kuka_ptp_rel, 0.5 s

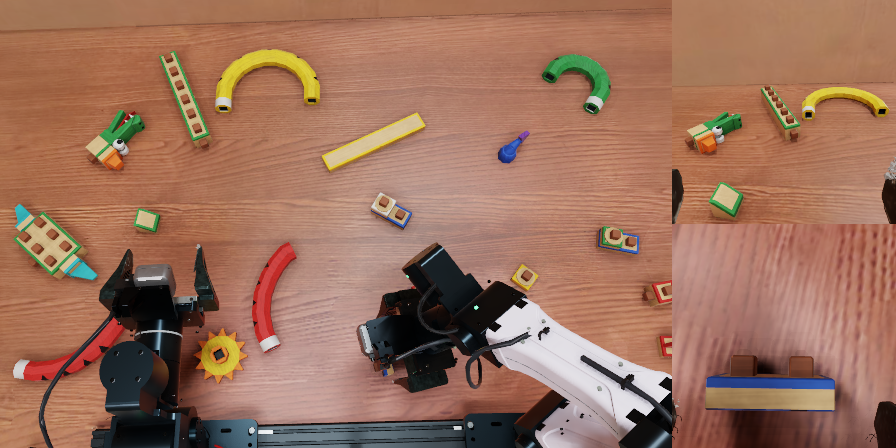R joints 38 76 30 -29 -28 -62, 131 -51 47, -10 50 -86, 97 23 2, 92. L joints 1 2 1 -7 -1 2, 241 258 180, 99 4 -12, 4 -100 -5, 92. Camera 19 24 908, 34 1 -94, -2 -100 -1

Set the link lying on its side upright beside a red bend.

R: PTP_REL {A1 2.55, A2 4.36, A3 -1.59, A4 7.10, A5 0.67, A6 2.58}
